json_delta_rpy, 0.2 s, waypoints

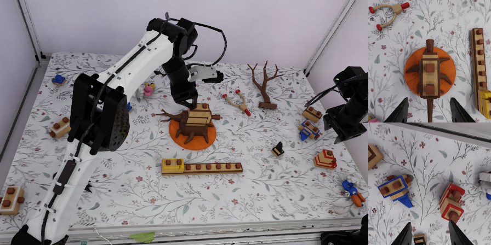R 308 -414 116, 10 -20 -97, -97 -23 -5, 49. L 405 48 154, -1 -48 -88, -100 1 1, 53. Camera -122 206 699, 62 -18 -77, -10 -98 15

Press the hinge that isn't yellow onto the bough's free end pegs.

{"right": {"position": {"x": -26.5, "y": -5.4, "z": -1.6}, "rotation": {"roll": 7.8, "pitch": 2.6, "yaw": -13.8}}, "left": {"rotation": {"roll": 0.1, "pitch": -0.1, "yaw": 0.0}}}
